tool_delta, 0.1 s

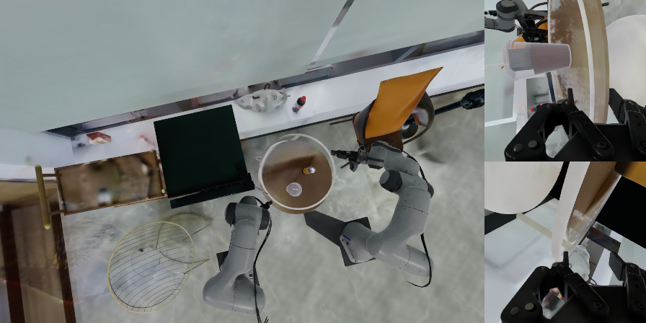R 662 1508 214, -92 32 23, -38 -84 -37, 59. L 203 1537 -148, 73 25 63, -22 97 -13, 51. Camera 2034, 0 100 10, 100 0 0

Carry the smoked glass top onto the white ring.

R515485486510502500499 L502513496497500500499
